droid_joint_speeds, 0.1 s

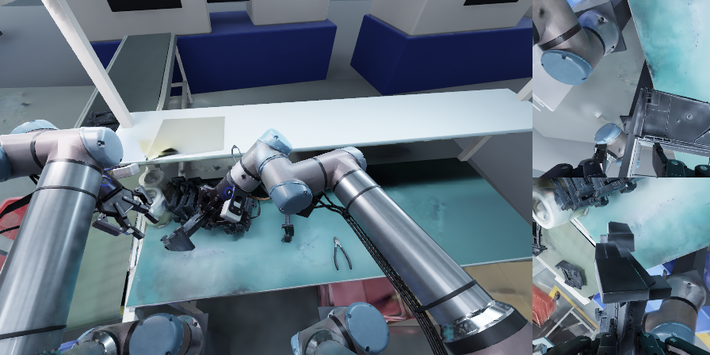R joints 110 -105 107 -92 -44 -130, 252 156 387, -25 68 -69, -57 -68 -46, 17. L joints 96 -107 96 -45 -124 119, 220 285 423, -40 -61 -68, 92 -31 -26, 49. Camera -49 -9 926, 64 -3 -77, -5 -100 0

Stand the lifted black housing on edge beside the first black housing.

[-0.23, -0.34, 0.38, -0.54, -0.01, 1.20, 1.00, 0.61, 0.10, -0.05, -0.18, 0.13, -0.62, 0.44]
